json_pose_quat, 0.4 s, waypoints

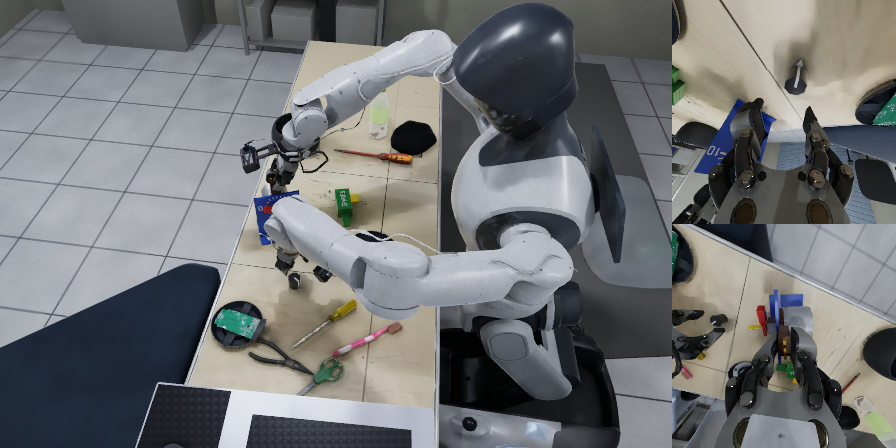R 581 -64 188, 38 11 -92, 38 -93 5, 15. L 510 102 79, 10 -23 -97, 46 87 -17, 51. Camera 291 835 1122, 9 -64 -76, -99 -15 1
{"right": {"position": [0.581, -0.064, 0.188], "rotation": [0.017, -0.960, -0.193, -0.201], "gripper": 0.015}, "left": {"position": [0.510, 0.102, 0.079], "rotation": [0.075, 0.229, 0.965, -0.104], "gripper": 0.051}}

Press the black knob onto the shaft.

{"right": {"position": [0.581, -0.065, 0.189], "rotation": [0.016, -0.961, -0.193, -0.198], "gripper": 0.000}, "left": {"position": [0.505, 0.108, 0.073], "rotation": [0.037, 0.275, 0.960, -0.044], "gripper": 0.052}}
